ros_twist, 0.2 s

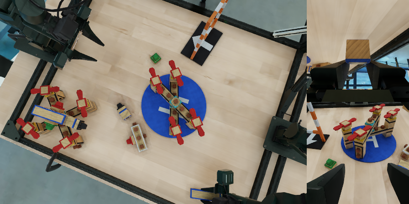R 1 -223 199, 0 88 -48, 100 0 0, 48. L 288 259 58, 22 -66 -72, 95 31 0, 31. Camera 158 31 766, -14 -7 -99, -38 93 -1

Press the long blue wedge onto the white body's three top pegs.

right_twist: {linear: {x: 0.000, y: 0.000, z: 0.000}, angular: {x: 0.00, y: 0.00, z: 0.00}}
right_gripper: {position: 0.049}
left_twist: {linear: {x: -0.092, y: -0.258, z: 0.077}, angular: {x: 0.04, y: 0.02, z: -0.97}}
left_gripper: {position: 0.021}
